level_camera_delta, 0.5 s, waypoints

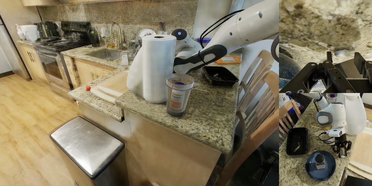R 173 359 902, -3 74 67, -100 1 -6, 45. Camera 377, -1 53 85, 100 2 0

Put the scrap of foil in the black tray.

R500500503499499500455
